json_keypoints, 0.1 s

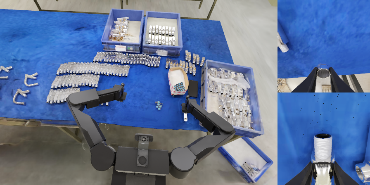R 453 -356 13, -1 -1 -100, -5 -100 1, 33. L 462 197 127, 0 1 -100, -15 -99 -1, 23. Camera -111 19 1220, 52 3 -86, 7 -100 1
{"right": {"points": [454.4, -355.0, 132.7, 454.7, -329.2, 12.6, 452.1, -382.4, 12.9]}, "left": {"points": [462.5, 195.8, 246.8, 459.2, 175.9, 126.6, 465.4, 218.2, 127.0]}}

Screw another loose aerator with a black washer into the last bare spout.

{"right": {"points": [454.7, -355.1, 132.7, 454.5, -336.0, 12.6, 452.5, -375.6, 12.9]}, "left": {"points": [462.5, 195.7, 246.9, 459.6, 179.6, 126.7, 464.7, 214.1, 127.1]}}
